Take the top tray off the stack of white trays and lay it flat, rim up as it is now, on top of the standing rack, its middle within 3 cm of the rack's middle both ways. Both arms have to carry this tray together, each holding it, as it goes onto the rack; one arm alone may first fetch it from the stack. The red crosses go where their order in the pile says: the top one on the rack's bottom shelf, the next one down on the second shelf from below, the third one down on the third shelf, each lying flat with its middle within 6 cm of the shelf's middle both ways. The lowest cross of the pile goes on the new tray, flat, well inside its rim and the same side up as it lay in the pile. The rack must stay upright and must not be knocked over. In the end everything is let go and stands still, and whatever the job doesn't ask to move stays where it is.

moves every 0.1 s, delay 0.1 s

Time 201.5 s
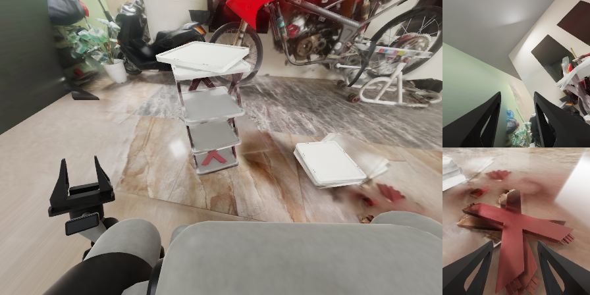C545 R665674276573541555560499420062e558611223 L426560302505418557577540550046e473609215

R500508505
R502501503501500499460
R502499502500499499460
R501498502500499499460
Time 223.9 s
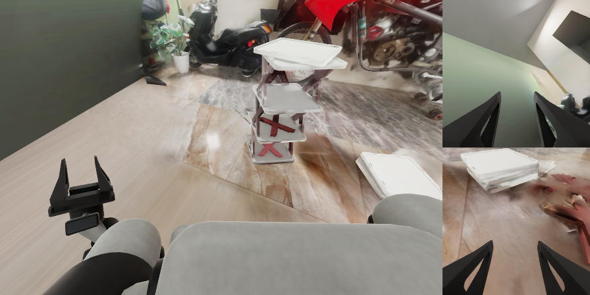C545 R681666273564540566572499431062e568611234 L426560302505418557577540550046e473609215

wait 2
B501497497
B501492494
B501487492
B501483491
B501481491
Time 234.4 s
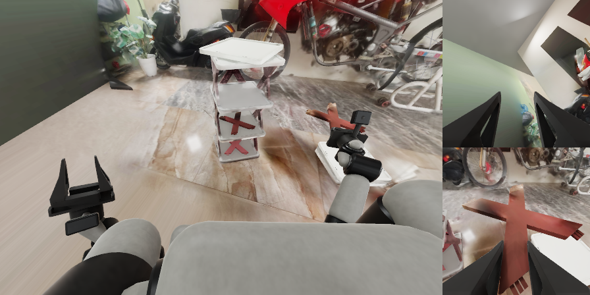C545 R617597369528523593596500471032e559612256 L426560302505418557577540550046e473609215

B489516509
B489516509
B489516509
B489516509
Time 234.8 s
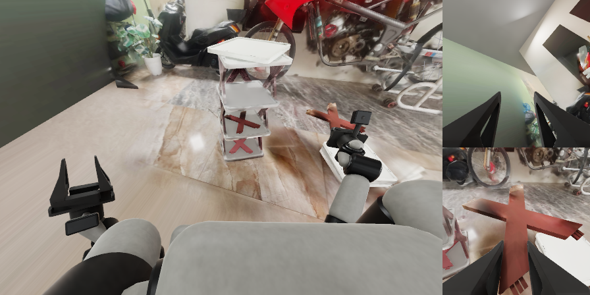C545 R617597369528523593596500471032e559612256 L426560302505418557577540550046e473609215

B489516509
B489516509
B489516509
B489516508
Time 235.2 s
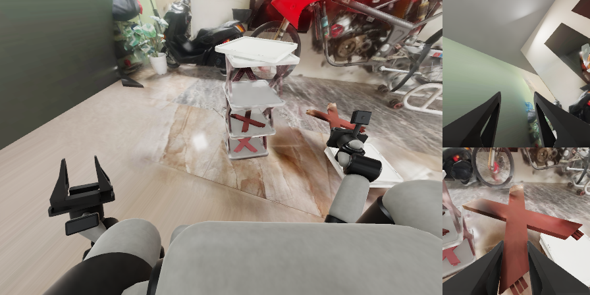C545 R617597369528523593596500471032e559612256 L426560302505418557577540550046e473609215

B489516508
B489516509
B489516509
B489516509
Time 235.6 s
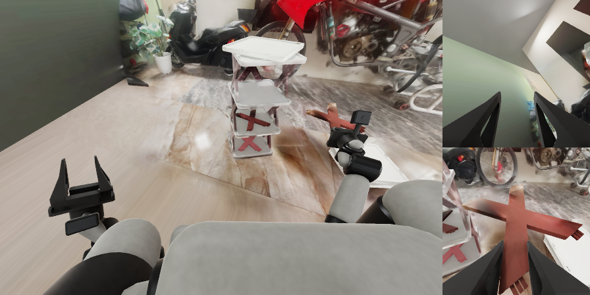C545 R617597369528523593596500471032e559612256 L426560302505418557577540550046e473609215

B488515509
B491512506
B494508503
hold
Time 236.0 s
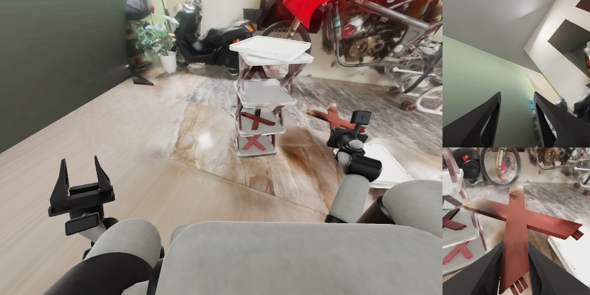C545 R617597369528523593596500471032e559612256 L426560302505418557577540550046e473609215

hold
hold
hold
R496498502
R494496503
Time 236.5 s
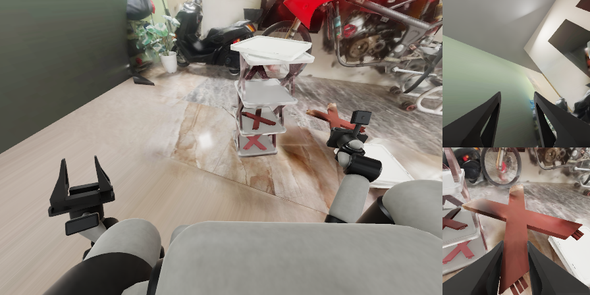C545 R617597369528523593596500471032e559612256 L426560302505418557577540550046e473609215

R486488507498499500490
R481481511497500500490
R471470516497500499490
R466466517496500499490
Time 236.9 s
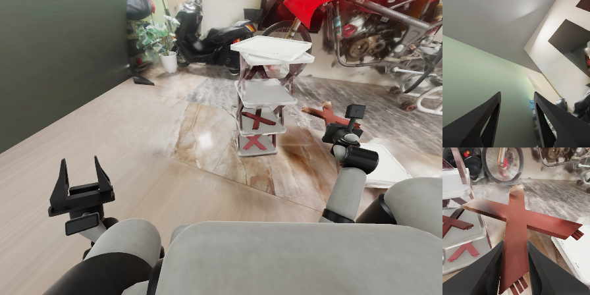C545 R611593372527527592596499472032e559611260 L426560302505418557577540550046e473609215

R457463519495500499490
R453461519495502499490
R451464518497502500490
R455470516498503500490
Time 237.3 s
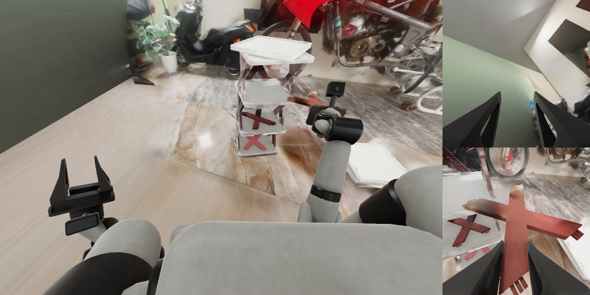C545 R595582378528535589596496471032e559607271 L426560302505418557577540550046e473609215

R459484512497505500490
R460491510498506500490
R463499510500507500490
R465505511501507500490
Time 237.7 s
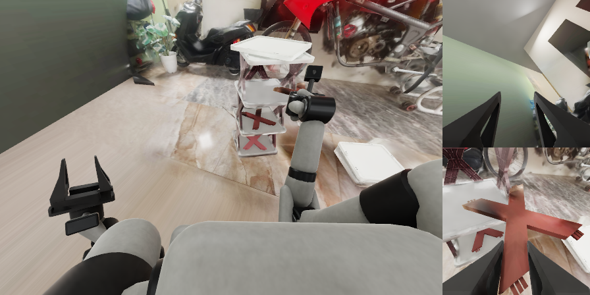C545 R576572384535536586593495464032e548601281 L426560302505418557577540550046e473609215

R469511515500505501490e459491500
R472516518499503501490e460489500
R473516526500500503490
R474516531499497503490
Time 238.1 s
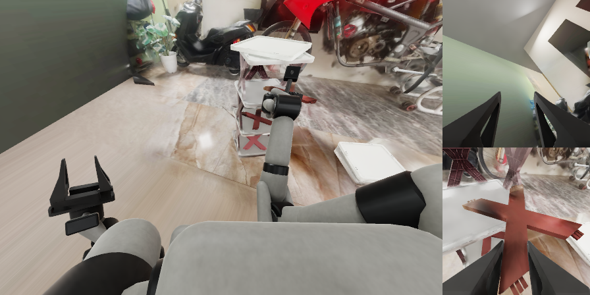C545 R564575391540535584591495458032e534597283 L426560302505418557577540550046e473609215

R482515532498497502490
R487510532499496502490e487482515
R487506530500495503490e489482515
R487506528500495503490
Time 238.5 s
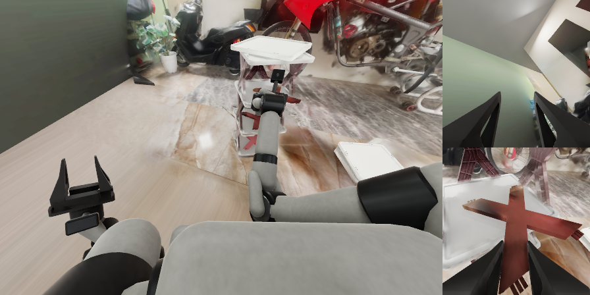C545 R557582403535539585593497463032e530591287 L426560302505418557577540550046e473609215

R489505526500495502490
R490505524499495502490
R492502523500496502490
R492499523501497501490
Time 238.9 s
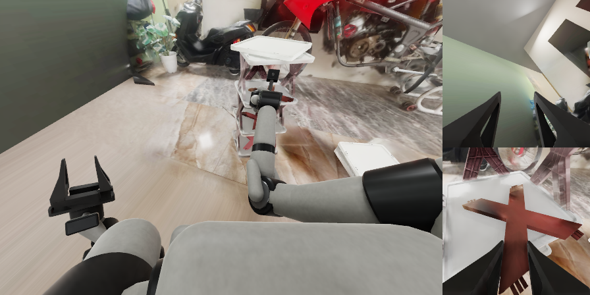C545 R555585413530541586595498467032e529585293 L426560302505418557577540550046e473609215

R491499522
R491498521
R493498520
R494497520e508481515
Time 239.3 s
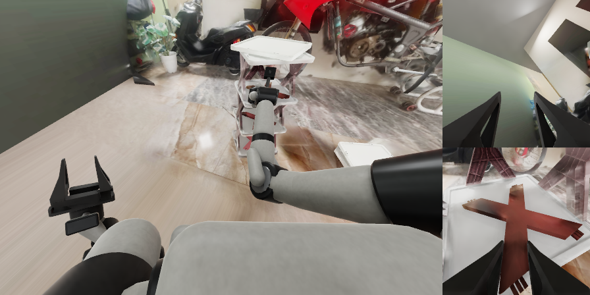C545 R554585421528541587595499469032e530578298 L426560302505418557577540550046e473609215

R494497518e509481514
R496496517
R499499511
R497501506
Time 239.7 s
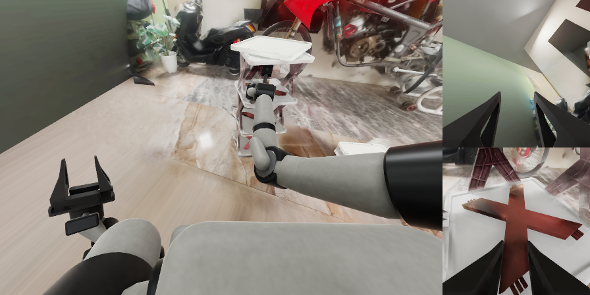C545 R552585428528541587595500470032e532571303 L426560302505418557577540550046e473609215

R498502502
R500502501
R501502500
R500502500
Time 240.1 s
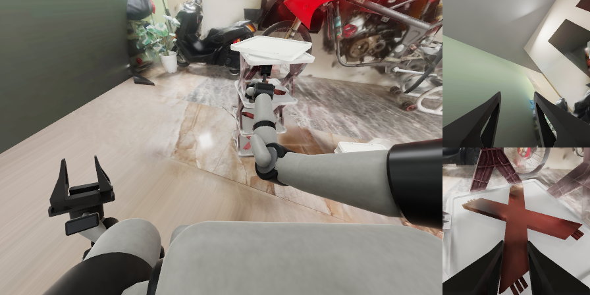C545 R552585429528540587595500470032e533570304 L426560302505418557577540550046e473609215

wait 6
R500501500499500500531
R500501500499500500531
R501500500500500500528
R501501500500500500508
hold
